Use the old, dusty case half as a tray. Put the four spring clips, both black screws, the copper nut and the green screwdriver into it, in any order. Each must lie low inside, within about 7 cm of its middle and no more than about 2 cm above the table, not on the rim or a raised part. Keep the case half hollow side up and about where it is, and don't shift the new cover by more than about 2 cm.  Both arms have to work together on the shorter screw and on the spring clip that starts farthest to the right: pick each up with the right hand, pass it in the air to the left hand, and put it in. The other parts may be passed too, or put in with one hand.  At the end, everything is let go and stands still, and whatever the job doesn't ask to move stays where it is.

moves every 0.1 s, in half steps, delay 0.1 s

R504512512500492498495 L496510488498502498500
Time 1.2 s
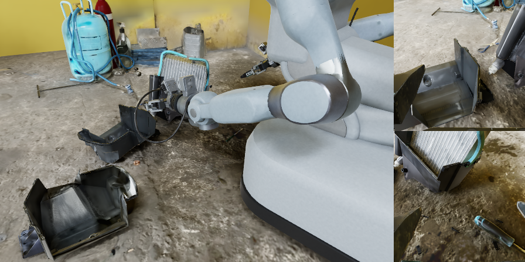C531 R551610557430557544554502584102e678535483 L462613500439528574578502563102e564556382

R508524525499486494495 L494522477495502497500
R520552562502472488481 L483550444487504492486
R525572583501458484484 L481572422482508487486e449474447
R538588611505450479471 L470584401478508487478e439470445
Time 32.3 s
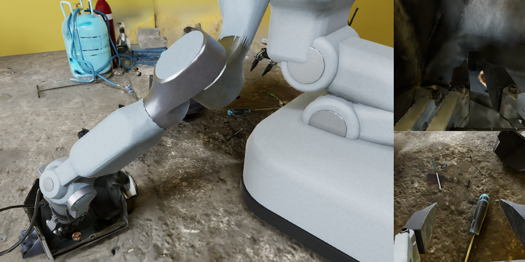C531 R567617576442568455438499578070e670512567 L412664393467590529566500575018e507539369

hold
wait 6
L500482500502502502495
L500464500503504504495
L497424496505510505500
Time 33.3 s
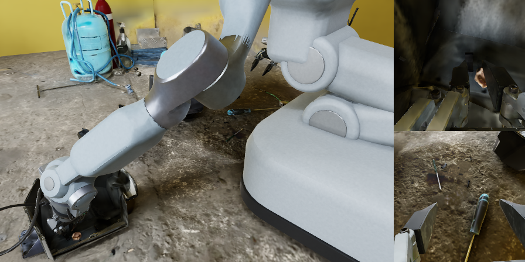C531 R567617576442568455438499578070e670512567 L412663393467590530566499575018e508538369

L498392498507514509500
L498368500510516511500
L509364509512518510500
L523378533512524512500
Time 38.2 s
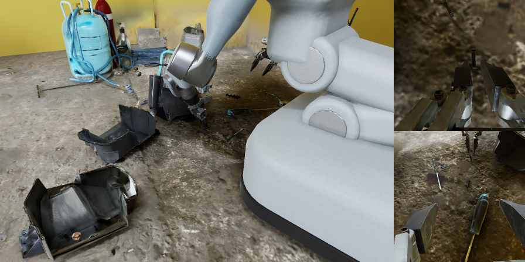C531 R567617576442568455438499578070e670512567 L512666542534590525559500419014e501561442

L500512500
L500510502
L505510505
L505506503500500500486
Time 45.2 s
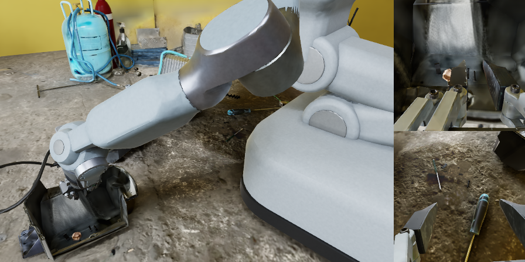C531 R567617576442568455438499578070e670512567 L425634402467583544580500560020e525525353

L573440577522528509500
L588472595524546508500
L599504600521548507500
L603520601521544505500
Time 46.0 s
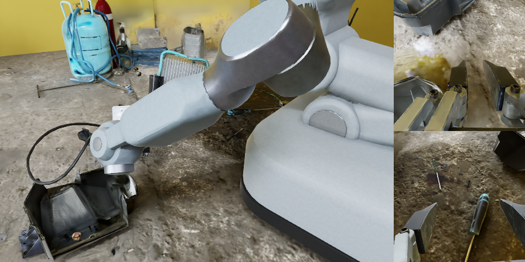C531 R567617576442568455438499578070e670512567 L460626438494561579600499509020e532526352

L600520608499534506500
L599518612487530506500
L601510615483528507500
L602508617483528507500
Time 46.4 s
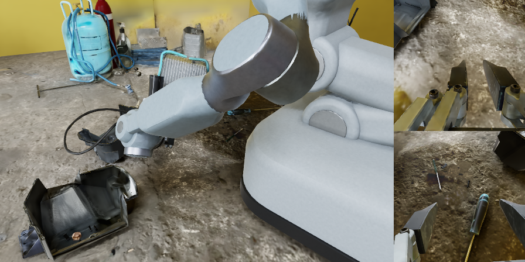C531 R567617576442568455438499578070e670512567 L479631458509566575599502486020e529530355

L604508617485528506500
L604508617485528506500
L604508617485528506500
L604506619485528506500
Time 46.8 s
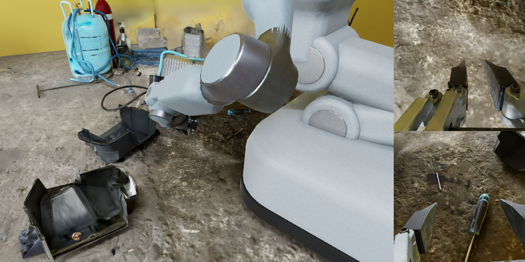C531 R567617576442568455438499578070e670512567 L498635478518577561595504468020e524538362

L604508619483528507500
L604508619483528507500
L602512617483528507500
L601518615483528507500
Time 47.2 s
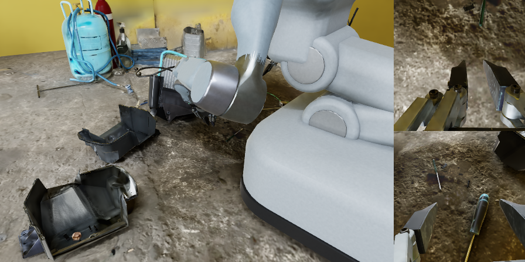C531 R567617576442568455438499578070e670512567 L518639500523586545587503450020e519553380

L587546600486522504500
L575572587490518504500e527558621
L549588553492510503500e546542586
L538580536
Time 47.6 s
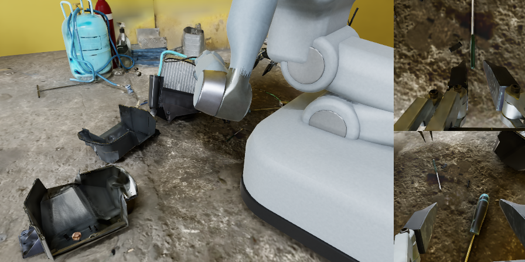C531 R567617576442568455438499578070e670512567 L534648519526590534579501438020e519565403

L514562512
L511540506
L505518505
L503506504e511504508
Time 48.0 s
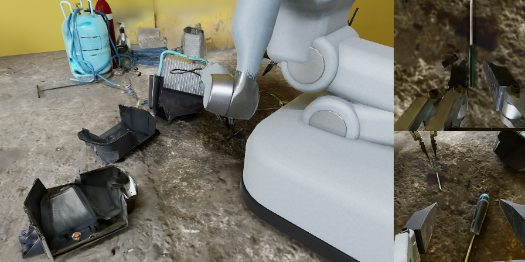C531 R567617576442568455438499578070e670512567 L537659522526591533578500438020e524568409

Le511504504
hold
hold
hold
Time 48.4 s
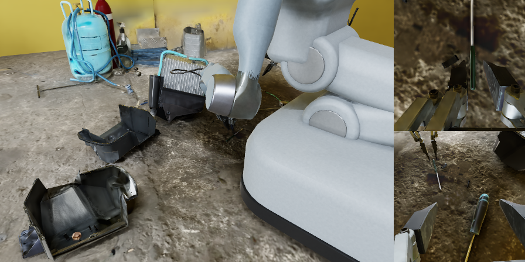C531 R567617576442568455438499578070e670512567 L537659522526591533578500438020e525569410

hold
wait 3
L505516503
L507528507
L507528503
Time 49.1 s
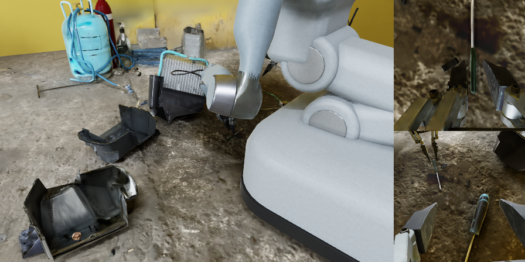C531 R567617576442568455438499578070e670512567 L538661523526591534578501438020e526569411

L505522503
L503518506
L503516506
L501514504
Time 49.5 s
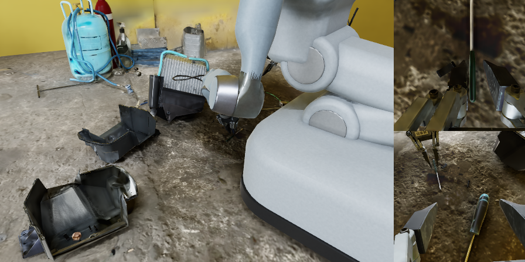C531 R567617576442568455438499578070e670512567 L539665524526591533578500438020e527570413

L501514506
L501508504
L503508504
L501508504
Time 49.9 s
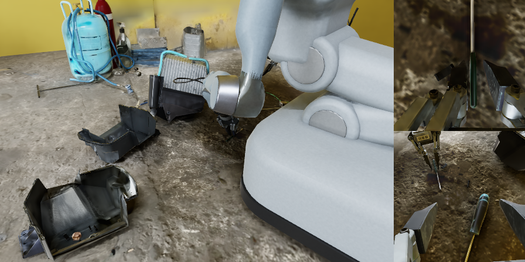C531 R567617576442568455438499578070e670512567 L540667524526591533578500438020e528570414

L501506504500500500480
L498502502500500500480
L498500500500500500488
L498500502500500500494
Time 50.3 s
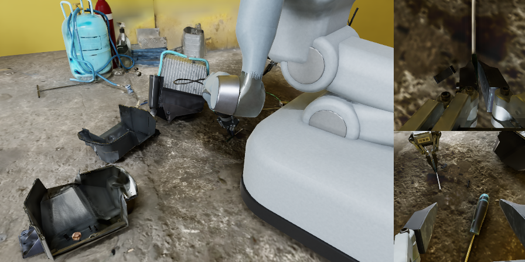C531 R567617576442568455438499578070e670512567 L540668525526591533578500438007e528570415

L498500502500500500494
L498500502500500500494
L500500500
hold
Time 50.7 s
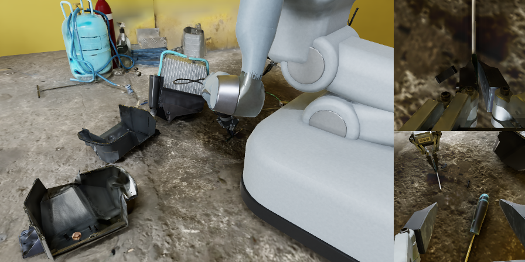C531 R567617576442568455438499578070e670512567 L540668525526591533578500438007e528570415

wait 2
L497482496
L495464493
L485422484
L480392477
L456380463508492501494
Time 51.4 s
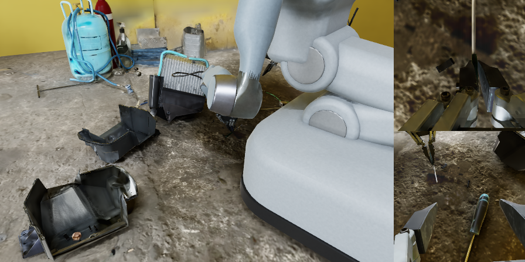C531 R567617576442568455438499578070e670512567 L538659521527591532578499438007e526568409

L439384447512484500494
L418416418516472497494e547460377
L409436413522464497494e581452372
L402460396520460497494
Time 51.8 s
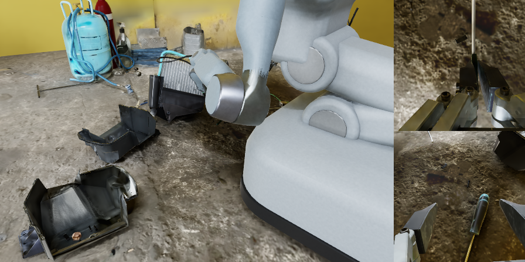C531 R567617576442568455438499578070e670512567 L525639510523587544586503449007e527561390

L396466393520462497494
L396468393520462497494
L391470390518462499494
L393470389518462497494
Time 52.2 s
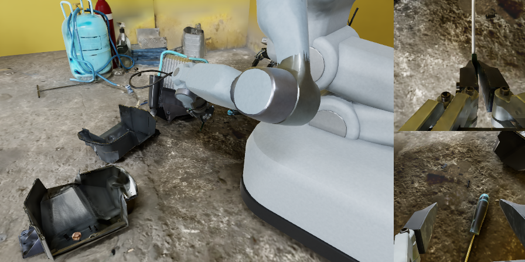C531 R567617576442568455438499578070e670512567 L506631491512577562596506474007e541549370

L393472387518462497494
L393476385516462497494
L395476387516462497494
L395476387518462497494
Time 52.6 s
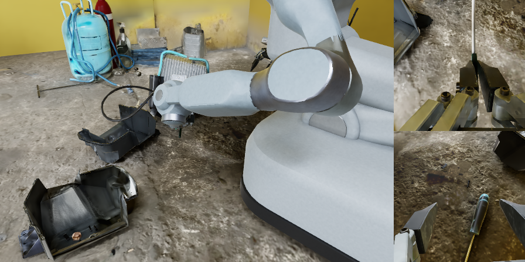C531 R567617576442568455438499578070e670512567 L488625474498568573600505498007e551540362

L395478387518462497494
L395484385509462494494
L395486385503464493494e496486488
L395488387491470493494e476480479
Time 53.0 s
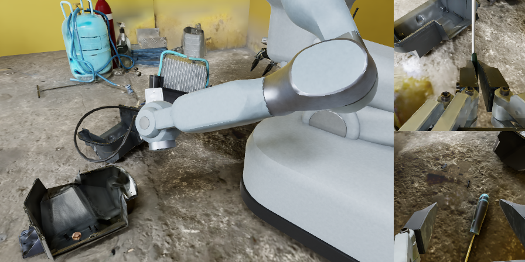C531 R567617576442568455438499578070e670512567 L465619451478558578596500527007e557538360

L397492385478474491494
L396488391476474492494
L396490393478474491494
L396500393478472489494
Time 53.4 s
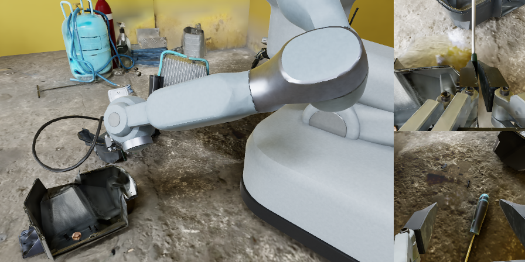C531 R567617576442568455438499578070e670512567 L445618429469570565589498545007e550534357

L392506394476470490494
L416526418480462489494
L440540443486454490494
L471552472494448491494
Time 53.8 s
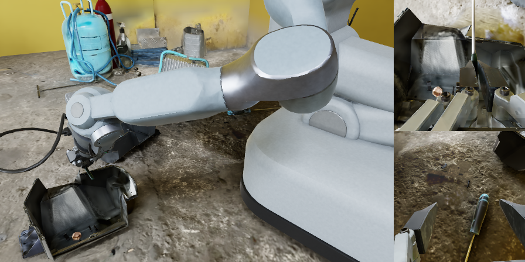C531 R567617576442568455438499578070e670512567 L427621410461581544575499567007e541536358

L479550485499442492494e523562553
L490556500501440492494e518558552
L490558504499442492494
L499568508500442490494
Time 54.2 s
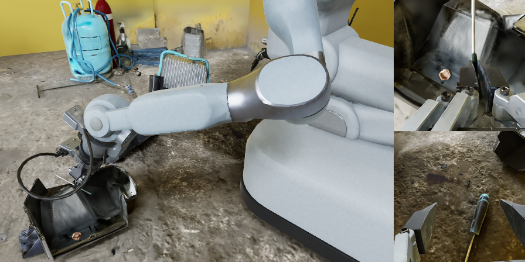C531 R567617576442568455438499578070e670512567 L422633405452584523539497592007e544547367

L505576503498444490494e485542547
L505580505498442490494
L503578508498440490494
L498572512501442492494e480566604
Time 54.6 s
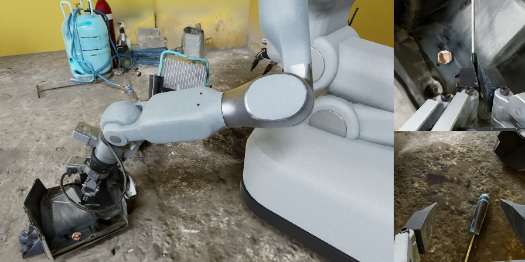C531 R567617576442568455438499578070e670512567 L423646404451587503502498600007e543555376

L495568507501442492494e464546589
L498560500499452492494
L501552508501462494494
L498534502501474496494e469506523
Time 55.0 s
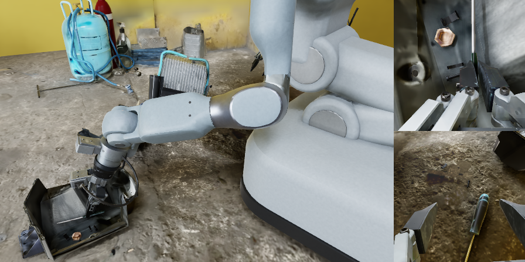C531 R567617576442568455438499578070e670512567 L423661405460590483460500592007e538566397

L498520500502484498494e471496495
L497508492498494498494
hold
L498498498498500500514
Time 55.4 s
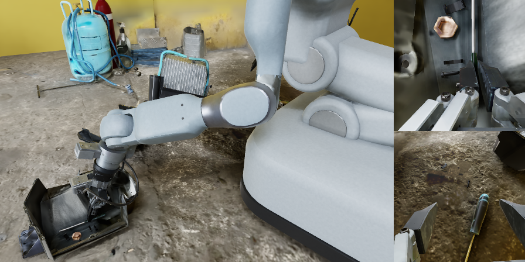C531 R567617576442568455438499578070e670512567 L423665405464591480451499587007e534567399

L498498498498500500511
L498498498500500500509
hold
hold
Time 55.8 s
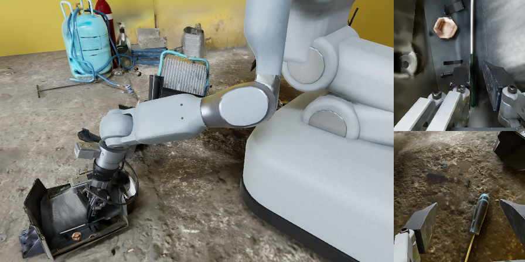C531 R567617576442568455438499578070e670512567 L423665405464591480451500587016e533567399

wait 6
L500482500
L500464500
L498420502
L501388504e510480450
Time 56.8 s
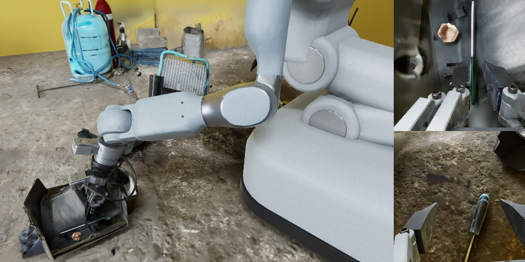C531 R567617576442568455438499578070e670512567 L423661405464591479451500587017e534567399

L495362507e504474439
L495352507497504505500
L512376535499512506500
L522396551501518508500e516476451
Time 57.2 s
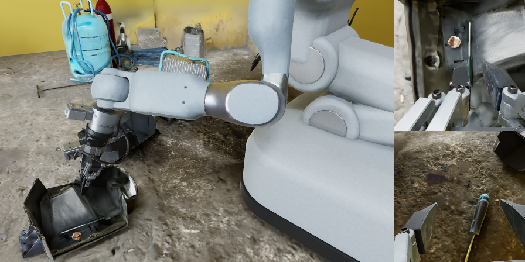C531 R567617576442568455438499578070e670512567 L424634406464591479452501587017e536563389

L543442568501538508500e523450413
L544466574500556510500
L567500589499562508500
L570510596497562509500e499418407
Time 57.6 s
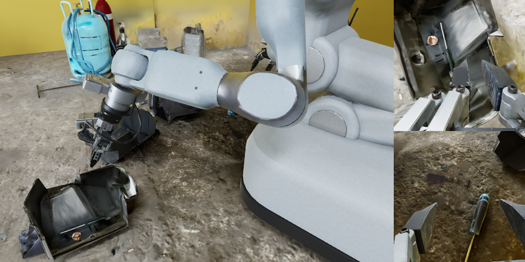C531 R567617576442568455438499578070e670512567 L430623420453588493479497598017e540554376

L579522605499562508500e471412409
L579524603497564509500
L588530606499564506500
L582526606499562506500e436444466
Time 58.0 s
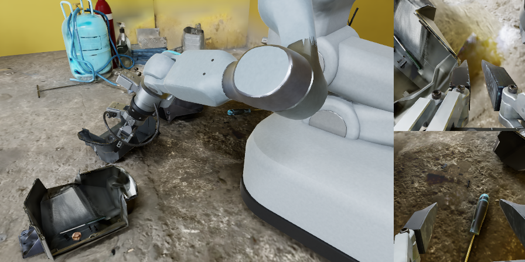C531 R567617576442568455438499578070e670512567 L443625441448584514523498597017e536540361

L582528606503560506500e426452477
L582528610505562505500
L585532612509560503500
L583532616511558502500
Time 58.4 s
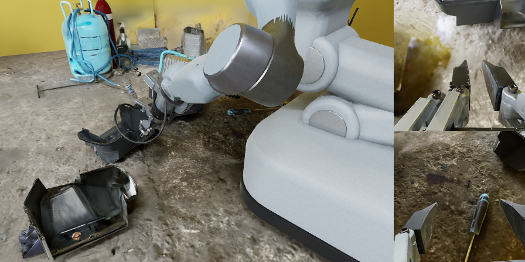C531 R567617576442568455438499578070e670512567 L459630463455580539563498578017e524532358

L581534615512558502500
L581532615512558502500
L577534613513556504500
L577532617513556504500
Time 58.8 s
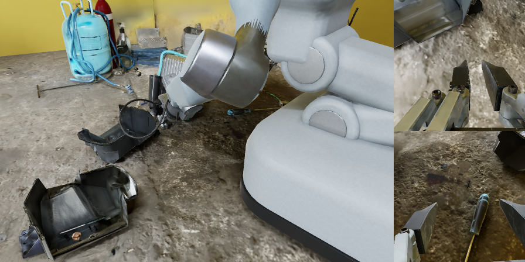C531 R567617576442568455438499578070e670512567 L473634484472576559587494549017e515535362

L577534617512558502500
L573532618512558502500
L571532616513556504500
L573532618513556504500
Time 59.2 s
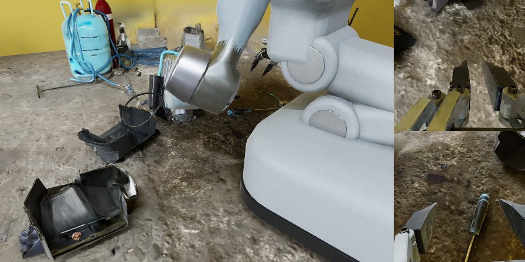C531 R567617576442568455438499578070e670512567 L492641511502568573600494503017e506546378

L573536616513558504500
L569538617513558504500
L560554608509544505500
L553566601505530503500
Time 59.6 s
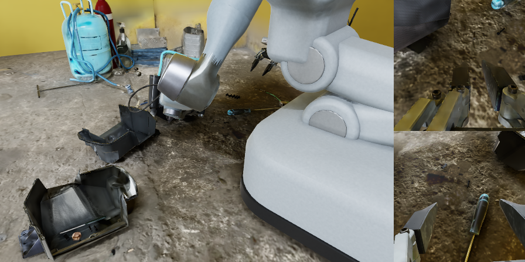C531 R567617576442568455438499578070e670512567 L507647535530561573593499463017e500557402

L544570574500516500500e526538611
L529566556e532528588
L513548532
L507532521
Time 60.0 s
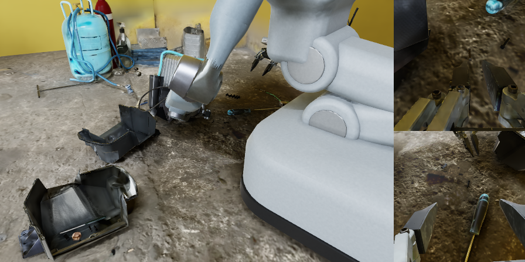C531 R567617576442568455438499578070e670512567 L516658549538560571588500453017e503563422

L502516510
L505506503
hold
hold
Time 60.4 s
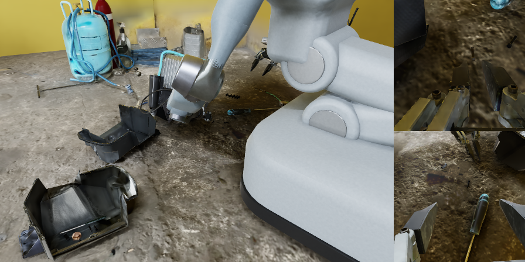C531 R567617576442568455438499578070e670512567 L516662551537560570588499453017e505564427

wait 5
L506510513
L511518520
L511518518
L506518511
L504516510
